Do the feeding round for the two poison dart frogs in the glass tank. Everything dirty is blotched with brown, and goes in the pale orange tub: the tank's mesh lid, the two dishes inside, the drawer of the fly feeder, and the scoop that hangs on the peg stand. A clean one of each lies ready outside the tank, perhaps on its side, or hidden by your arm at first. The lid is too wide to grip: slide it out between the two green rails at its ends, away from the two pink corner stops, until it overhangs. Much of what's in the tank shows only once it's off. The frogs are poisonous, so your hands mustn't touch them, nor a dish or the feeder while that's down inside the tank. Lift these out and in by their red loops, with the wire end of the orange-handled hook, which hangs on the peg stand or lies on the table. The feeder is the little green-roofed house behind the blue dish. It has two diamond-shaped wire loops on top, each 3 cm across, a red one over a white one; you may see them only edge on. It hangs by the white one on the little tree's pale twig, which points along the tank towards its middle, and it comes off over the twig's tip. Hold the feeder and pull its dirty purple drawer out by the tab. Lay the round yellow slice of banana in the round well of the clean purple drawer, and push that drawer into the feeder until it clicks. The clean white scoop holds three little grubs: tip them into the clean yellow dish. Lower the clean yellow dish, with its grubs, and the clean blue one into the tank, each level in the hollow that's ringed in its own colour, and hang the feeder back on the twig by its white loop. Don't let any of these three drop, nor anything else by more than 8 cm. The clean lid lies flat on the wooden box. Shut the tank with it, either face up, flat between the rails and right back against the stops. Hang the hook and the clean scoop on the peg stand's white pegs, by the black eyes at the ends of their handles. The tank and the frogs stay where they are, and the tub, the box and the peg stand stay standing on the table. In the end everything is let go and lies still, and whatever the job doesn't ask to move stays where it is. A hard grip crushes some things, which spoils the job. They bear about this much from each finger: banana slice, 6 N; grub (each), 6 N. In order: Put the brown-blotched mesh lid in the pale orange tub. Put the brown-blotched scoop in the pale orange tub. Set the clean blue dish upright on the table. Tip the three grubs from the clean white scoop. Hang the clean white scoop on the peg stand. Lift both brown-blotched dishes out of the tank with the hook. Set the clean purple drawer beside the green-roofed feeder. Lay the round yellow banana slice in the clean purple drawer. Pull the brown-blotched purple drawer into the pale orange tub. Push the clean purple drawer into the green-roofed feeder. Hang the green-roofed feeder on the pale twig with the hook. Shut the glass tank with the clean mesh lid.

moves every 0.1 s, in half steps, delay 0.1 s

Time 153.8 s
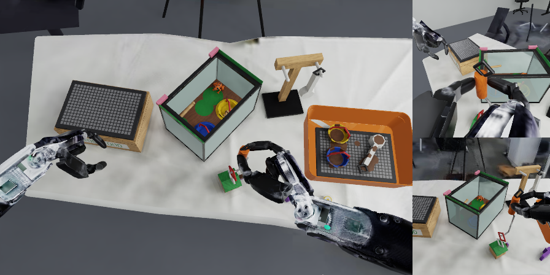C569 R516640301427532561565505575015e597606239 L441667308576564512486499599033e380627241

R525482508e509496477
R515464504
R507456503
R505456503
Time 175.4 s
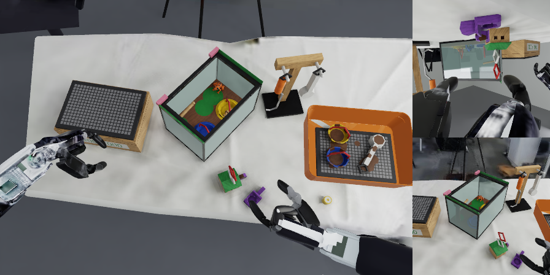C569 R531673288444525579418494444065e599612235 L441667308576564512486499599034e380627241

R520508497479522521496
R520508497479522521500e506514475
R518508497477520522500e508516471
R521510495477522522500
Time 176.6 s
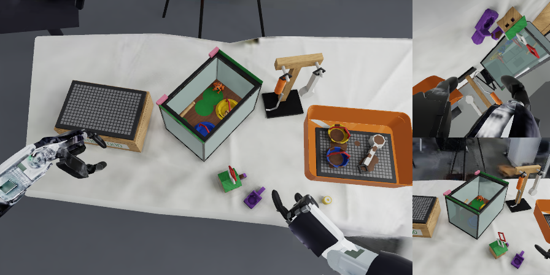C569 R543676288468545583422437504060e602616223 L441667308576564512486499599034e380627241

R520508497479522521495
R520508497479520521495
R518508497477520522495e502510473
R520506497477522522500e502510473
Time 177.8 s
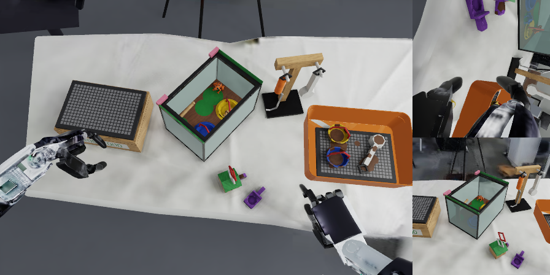C569 R555679288476569568474428564046e602617214 L441667308576564512486499599034e380627241

R520508499477522522500
R522510499479522519500
R520508497479522521495
R520508497477522522495
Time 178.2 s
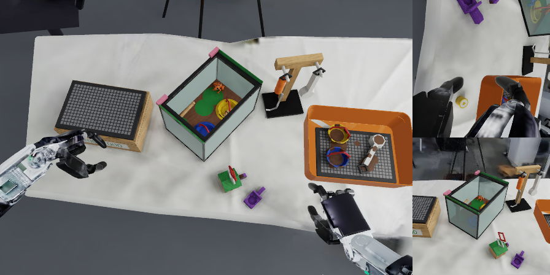C569 R558680288474575561496437577042e602616213 L441667308576564512486499599034e380627241

R522508497477520520500
R522508499479520519500
R522508499479522521500
R520508497479522521500
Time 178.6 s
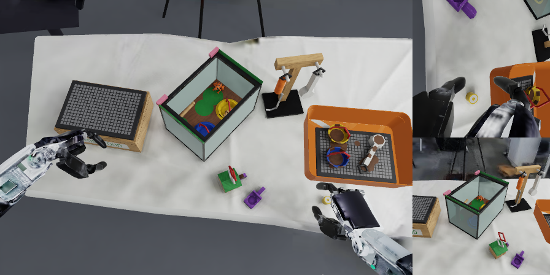C569 R562681288471580552517451585038e602616211 L441667308576564512486499599034e380627241

R520508497477522522500
R520508497477522522500
R520508499479522521500
R518510497479520521500
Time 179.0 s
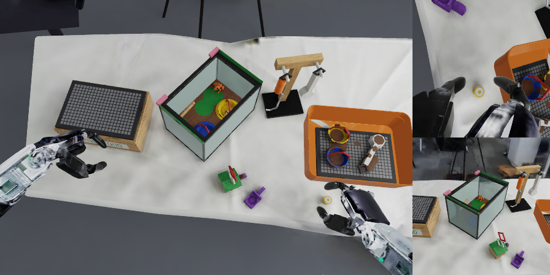C569 R566682288466583545535467588038e602616211 L441667308576564512486499599034e380627241

R510508499488512512500
R508506499489512510500
R510506499486514514500
R512508498486514514500
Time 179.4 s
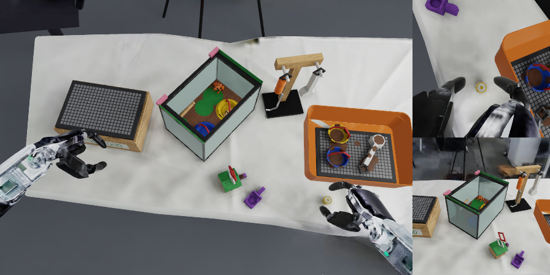C569 R569683288461583539549483586038e602617210 L441667308576564512486499599034e380627241

R508506499491508507500
R508506497491508507500
R510506499488512512500
R510506499488512512500
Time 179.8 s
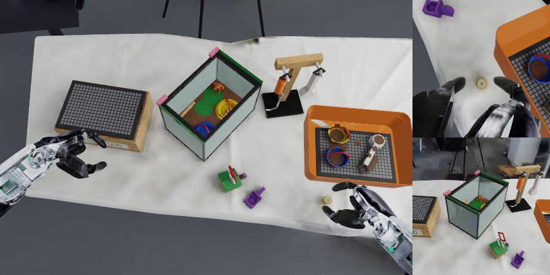C569 R570683288458583536555492583038e602618210 L441667308576564512486499599034e380627241

R506506499493506507500
R502504498
hold
hold
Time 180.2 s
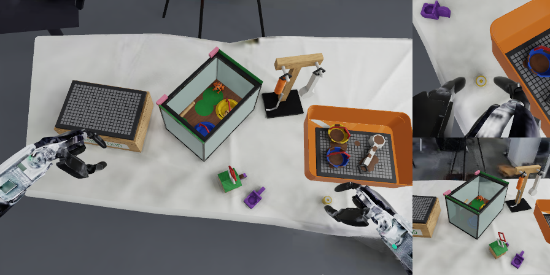C569 R572684288456583534559499581038e602618210 L441667308576564512486499599034e380627241

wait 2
R498514498
R496524501500502500500
R498526500
R498522500
R498518500
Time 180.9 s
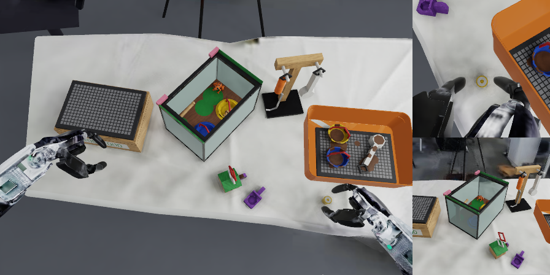C569 R572688288456583534560499580038e602621211 L441667308576564512486499599034e380627241

R498514500
R498512500
R498512502
R498512502
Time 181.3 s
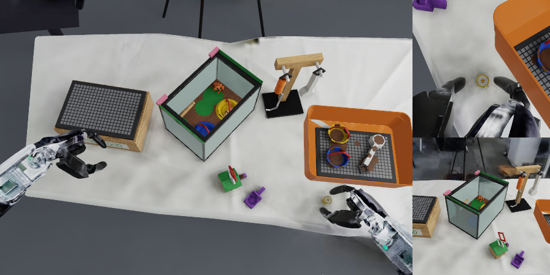C569 R571691288456583534560499580038e601623211 L441667308576564512486499599034e380627241

R498508502
R498504500
hold
hold
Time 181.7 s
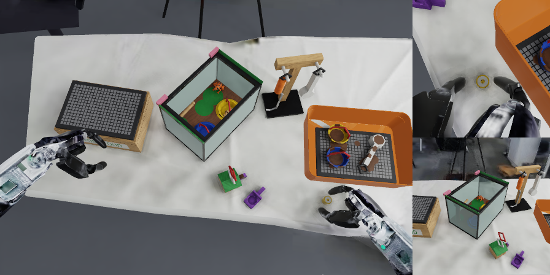C569 R571692288456583534560499580038e601625211 L441667308576564512486499599034e380627241

hold
R500502500500500500495
R500500502500500502495
R500500502500500500495
R500500500500502500495
R500500500500500500495
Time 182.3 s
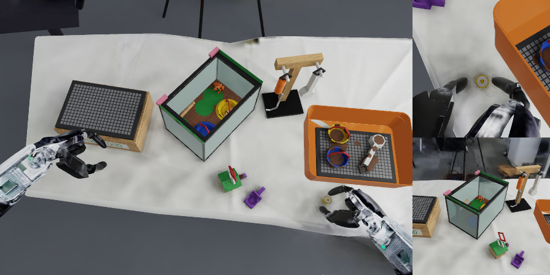C569 R571692288455583534560499580032e601625212 L441667308576564512486499599034e380627241

R500500498500500500495
R500500500500500500495
R500500500500500500495
R500500500500500500495
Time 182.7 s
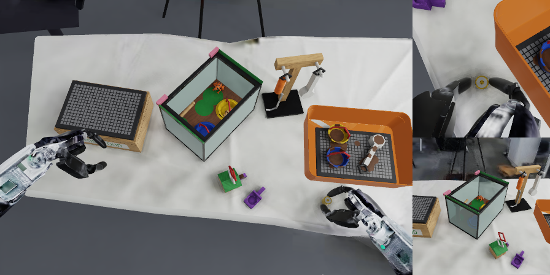C569 R571692288455583534560499580022e601625212 L441667308576564512486499599034e380627241

hold
hold
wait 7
R500484500
R500470500
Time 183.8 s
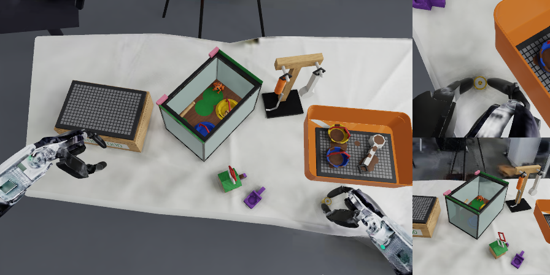C569 R571692288455583534560499580017e601624211 L441667308576564512486499599034e380627241

R504462499
R504464499
R504478499
R502492500
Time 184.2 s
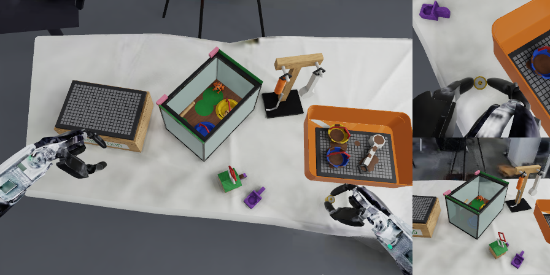C569 R571686288455582534560499580017e602620211 L441667308576564512486499599034e380627241

hold
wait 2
R484488500500490500500
R464478501500480500500
R444480504500470500500
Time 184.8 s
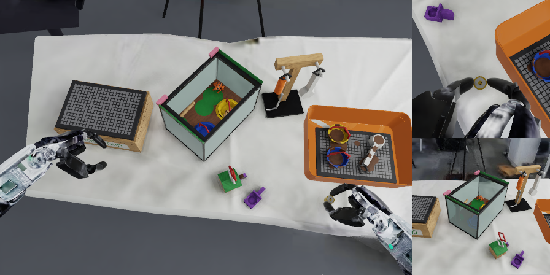C569 R569684288454583532556500583017e602620211 L441667308576564512486499599034e380627241

R432488504500466500500
R446492506502476502500
R444496506502476502500
R434500506502470500500
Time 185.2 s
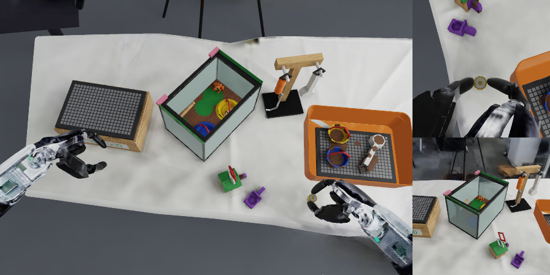C569 R558682288449583522539500592017e602621216 L441667308576564512486499599034e380627241

R446496506502476502500
R446496506502474502500
R434502506500466500500
R453500507502478502500
